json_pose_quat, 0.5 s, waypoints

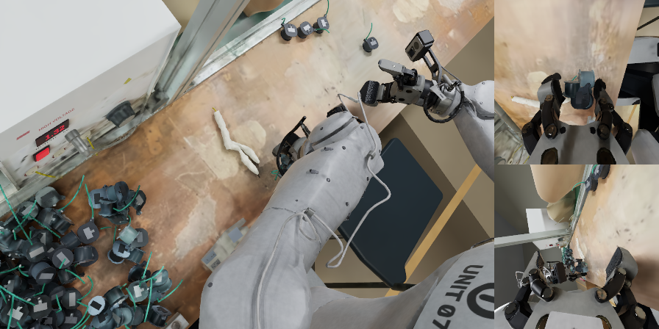R 256 -465 120, 80 46 -38, -30 -23 -93, 120. L 217 -234 44, -2 -25 -97, -100 6 1, 57. Camera 358 199 764, -10 -43 -90, -61 -68 40
{"right": {"position": [0.256, -0.465, 0.120], "rotation": [0.476, -0.729, 0.396, -0.292], "gripper": 0.120}, "left": {"position": [0.217, -0.234, 0.044], "rotation": [0.094, 0.682, -0.720, 0.085], "gripper": 0.057}}

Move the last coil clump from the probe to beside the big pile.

{"right": {"position": [0.256, -0.466, 0.120]}, "left": {"position": [0.220, -0.236, 0.083], "rotation": [0.094, 0.682, -0.720, 0.088], "gripper": 0.017}}
